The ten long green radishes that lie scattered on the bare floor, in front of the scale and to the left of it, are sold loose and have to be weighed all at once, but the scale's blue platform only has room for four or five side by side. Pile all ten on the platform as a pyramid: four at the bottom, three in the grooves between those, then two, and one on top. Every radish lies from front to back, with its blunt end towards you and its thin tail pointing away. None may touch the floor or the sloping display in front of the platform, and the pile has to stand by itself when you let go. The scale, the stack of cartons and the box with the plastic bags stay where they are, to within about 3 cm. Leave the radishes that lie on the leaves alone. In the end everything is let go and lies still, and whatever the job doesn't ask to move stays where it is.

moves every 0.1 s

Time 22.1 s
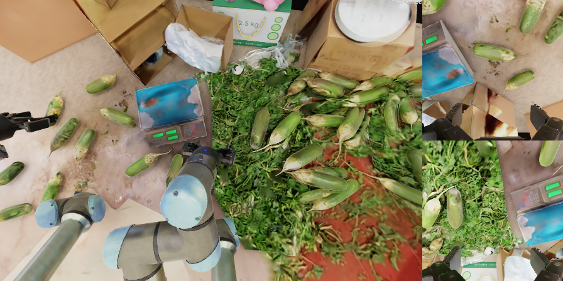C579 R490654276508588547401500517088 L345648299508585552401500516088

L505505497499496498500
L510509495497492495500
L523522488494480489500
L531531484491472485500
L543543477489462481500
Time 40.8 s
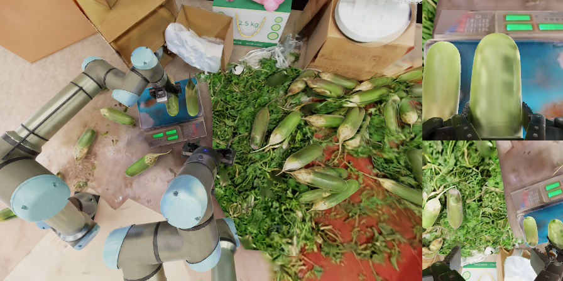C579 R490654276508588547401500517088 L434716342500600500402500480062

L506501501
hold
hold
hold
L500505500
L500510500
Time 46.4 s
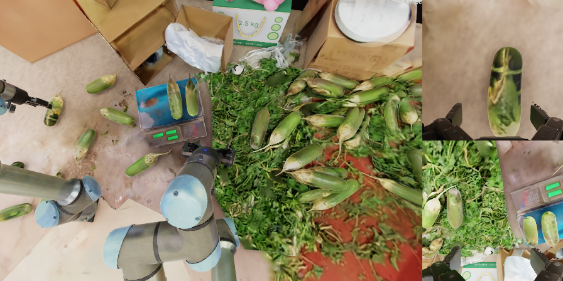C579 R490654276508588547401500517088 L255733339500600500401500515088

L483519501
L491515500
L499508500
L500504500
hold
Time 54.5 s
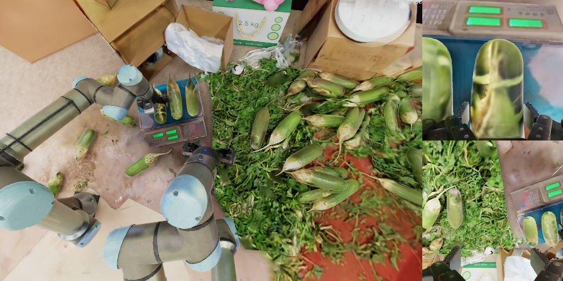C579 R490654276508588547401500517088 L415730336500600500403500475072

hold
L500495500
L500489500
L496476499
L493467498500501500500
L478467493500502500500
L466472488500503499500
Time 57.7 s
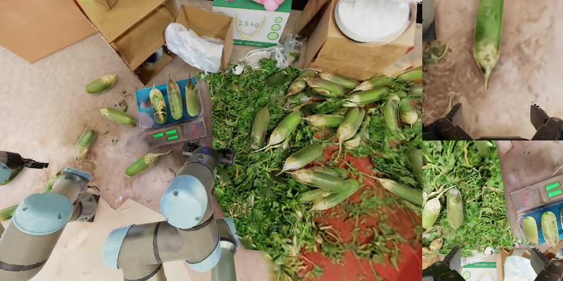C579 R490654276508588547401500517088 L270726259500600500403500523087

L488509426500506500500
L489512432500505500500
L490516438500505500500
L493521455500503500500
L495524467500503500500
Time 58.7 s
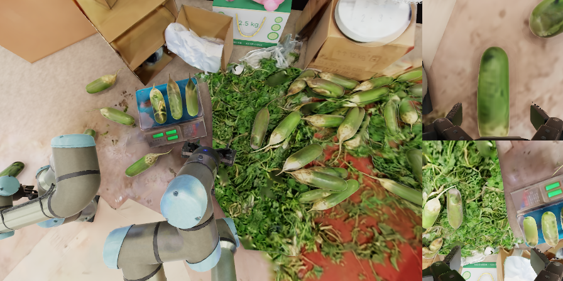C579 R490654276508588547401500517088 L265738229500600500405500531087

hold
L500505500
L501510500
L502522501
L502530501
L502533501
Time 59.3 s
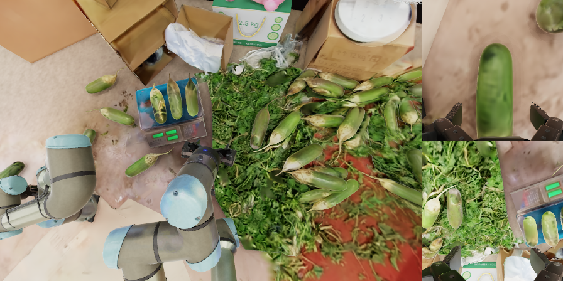C579 R490654276508588547401500517088 L266747229500600500405500531087

L501530500
L501520500
L500514500
L500505500
L500502500
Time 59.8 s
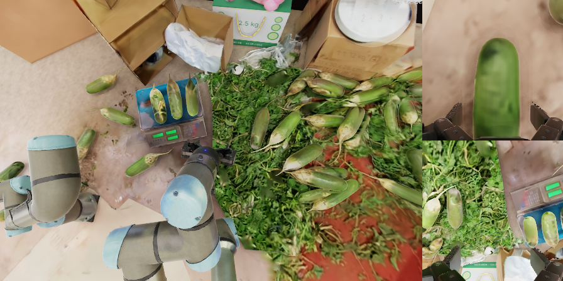C579 R490654276508588547401500517088 L266754229500600500405500531087

L500499500500501500460
L500498500500501500460
L499498499500501500460
L499498499500500500467
L499500499500500500477
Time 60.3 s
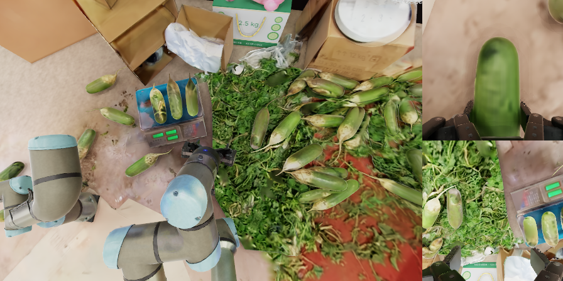C579 R490654276508588547401500517088 L266754229500600500405500532059

L499499500500500501477
L499499500500500501477
hold
hold
hold
L500495500
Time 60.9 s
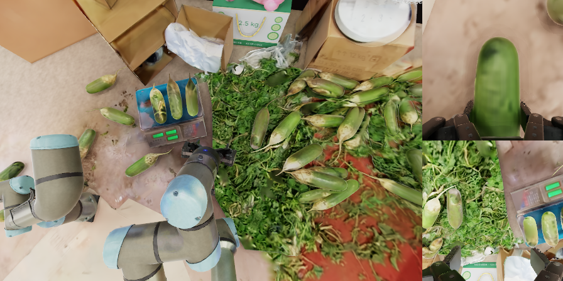C579 R490654276508588547401500517088 L266753229500600500405500532059

L500489500
L500473500
L500462500
L506455507500499500490
L512456514500497500490
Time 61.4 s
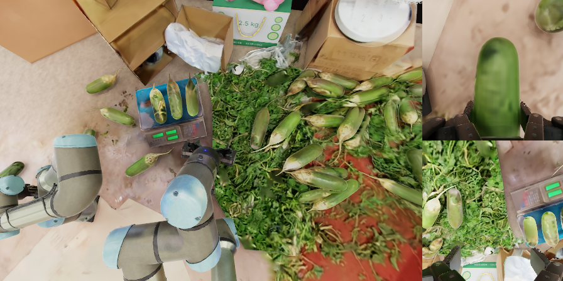C579 R490654276508588547401500517088 L268740231500600500405500531059

L527465530500495500490
L536474539500494501490
L547484550500493501490
L549486552500493501490
L552489556500492500490
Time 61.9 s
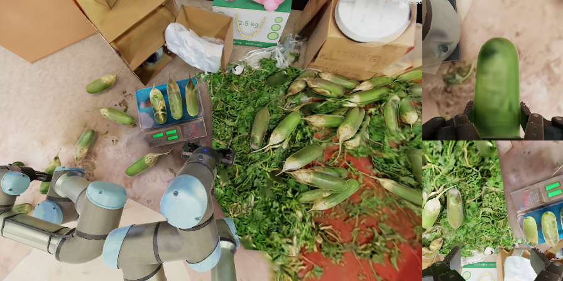C579 R490654276508588547401500517088 L286730250500600500402500521059

L552489556500492500490
L552489556500492500490
L552489555500492500490
L552489556500492500490
L552490556500492500490
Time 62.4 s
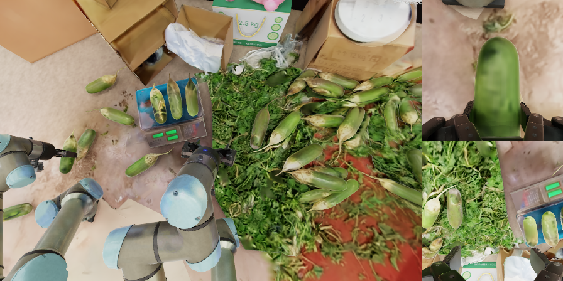C579 R490654276508588547401500517088 L309725276500600500400500508059

L552489556500492500490
L553489555501492500490
L553489556501492500490
L553490556500492500490
L552490556500492500490
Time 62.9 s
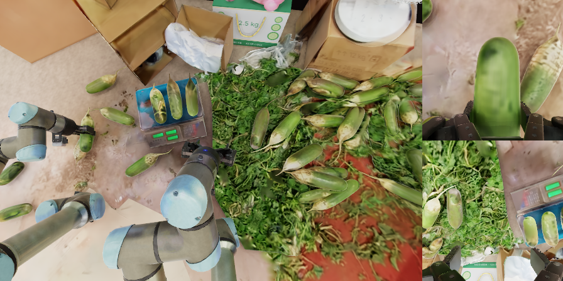C579 R490654276508588547401500517088 L333721302500600500400500495059

L553489555500492500490
L555490551501492500490
L558491547500492500490
L563494536500492500490
L568496530500492500490
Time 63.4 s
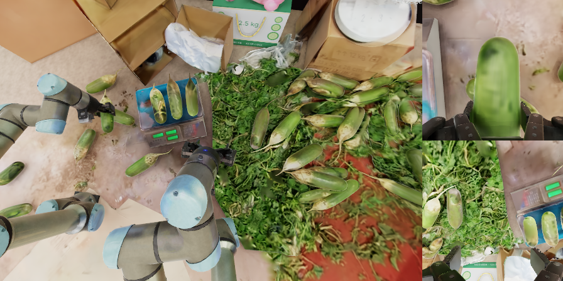C579 R490654276508588547401500517088 L359718323500600500402500482059

L572498521500492500490
L574499518500492500490
L568499514500492501490
L561499512500493501490
L542499509500495500490
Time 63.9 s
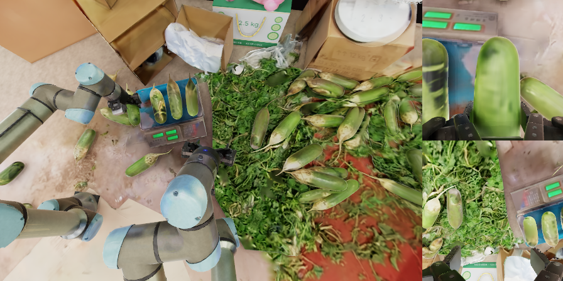C579 R490654276508588547401500517087 L389717330499600500404499471059

L530499506
L513500503
L507499501
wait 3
L500504500
L500509500
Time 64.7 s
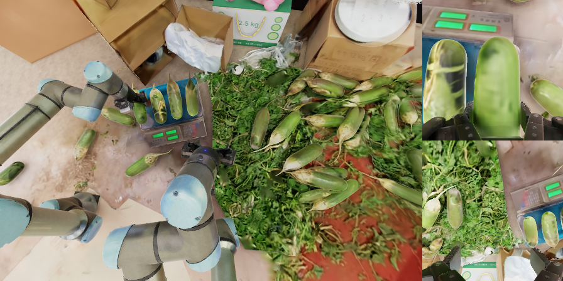C579 R490654276508588547401500517087 L394718332500600500405500469059

L501520500
L501528500
L500530500
L500526499
L500517499
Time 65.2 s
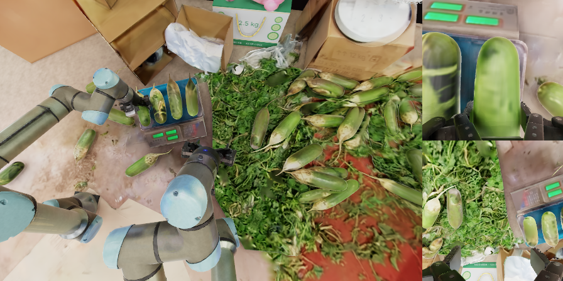C579 R490654276508588547401500517087 L395729332500600500405500469059

L500510499
L500504500
L500502500
L500502500500500500514
L500502500500500500507
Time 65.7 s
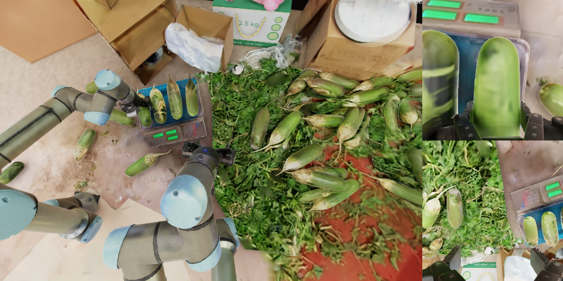C579 R490654276508588547401500517087 L395731332500600500405500469062

L500501500500500500507
hold
hold
hold
hold
L500495499
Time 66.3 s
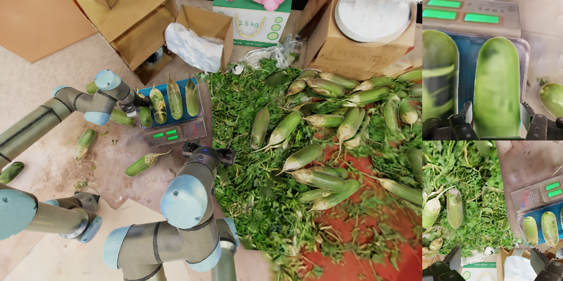C579 R490654276508588547401500517087 L395731332500600500405500469065

L500490499
L500477497500501500500
L501469495501503500500
L502467482501510500500
L503471470501516500500
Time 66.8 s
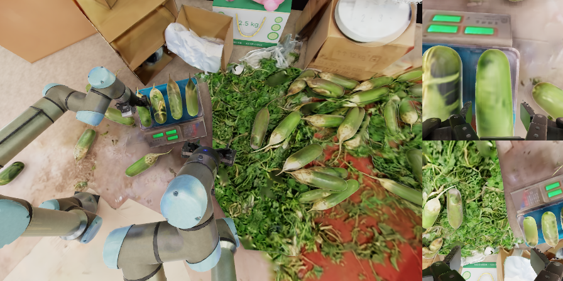C579 R490654276508588547401500517087 L395721328500600500403500476065

L504482450500525500522
L505491440500531500522
L506498431500535500521
L506498431500536500507
L502502431500536500500
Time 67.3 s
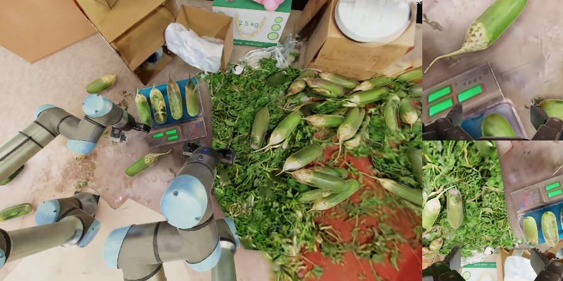C579 R490654276508588547401500517087 L397718299499600499403500526087

L498506433500536500500
L490514436501536499500
L485518438501536499500
L481526445500533500500
L481530452500529500500
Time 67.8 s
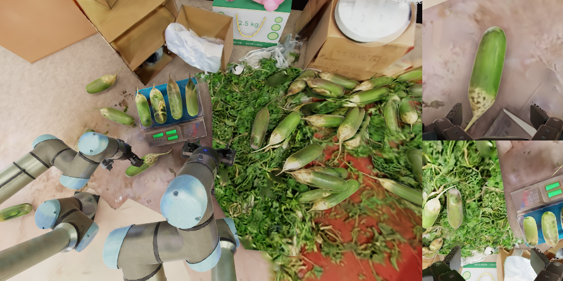C579 R490654276508588547401500517087 L392726271500600500431500573087

L485533466500521500500
L489531477501515500500
L496523490500507500500
L498518495
L500508500
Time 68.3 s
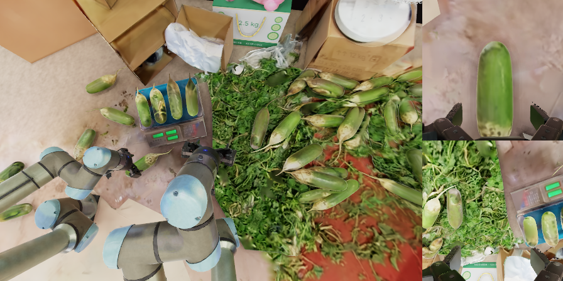C579 R490654276508588547401500517087 L389737263500600500445500583087

L500504500
hold
hold
L499505500
L498510499
L496522498
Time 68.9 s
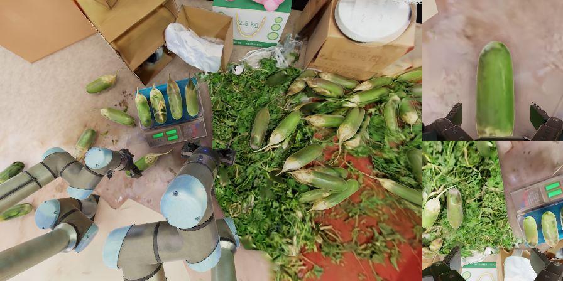C579 R490654276508588547401500517087 L388740263500600500445500583087

L495529498500499500500
L496532498
L498529499
L499521500
L499515500
